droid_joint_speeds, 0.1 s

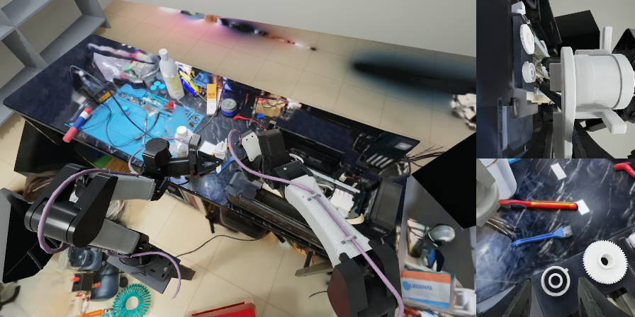R joints 46 127 105 -26 -11 -11, 386 137 136, 32 62 -72, 88 -47 -1, 34. L joints 8 89 21 54 62 -68, 330 208 155, 57 -81 -11, -7 -18 98, 11. Camera 48 8 783, 45 21 -87, 43 -90 0

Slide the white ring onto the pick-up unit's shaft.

[0.01, 0.07, 0.04, 0.02, 0.01, 0.01, 0.63, 0.00, 0.00, 0.00, 0.00, 0.00, 0.00, 1.00]
